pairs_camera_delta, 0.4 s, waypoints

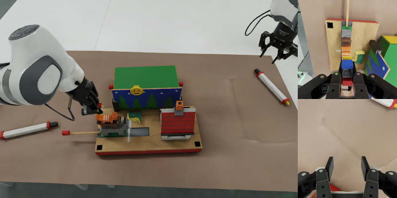R 508 -175 811, 0 58 82, 67 60 -43, 51. L -180 37 690, 27 54 80, -10 -81 58, 18. Camera 827, 0 -57 -82

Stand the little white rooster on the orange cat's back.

R: position x=+0 y=+0 z=+0 grip=+1 | L: position x=+12 y=+7 z=+10 rotation rx=+0.1 ry=+0.5 rz=+1.7 grip=-18
